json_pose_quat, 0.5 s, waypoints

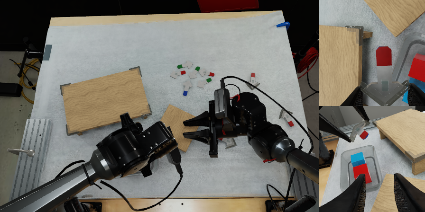R 216 -16 144, 3 95 -30, 98 -9 -19, 29. L 189 119 158, 44 7 -89, -83 -33 -44, 44. Camera 18 48 837, 36 2 -93, -1 -100 -2
{"right": {"position": [0.216, -0.016, 0.144], "rotation": [0.452, -0.633, -0.499, -0.382], "gripper": 0.029}, "left": {"position": [0.189, 0.119, 0.158], "rotation": [0.159, -0.800, 0.555, -0.166], "gripper": 0.044}}

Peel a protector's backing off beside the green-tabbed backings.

{"right": {"position": [0.217, 0.043, 0.153], "rotation": [0.439, -0.367, -0.648, -0.502]}, "left": {"rotation": [0.158, -0.800, 0.555, -0.166], "gripper": 0.000}}
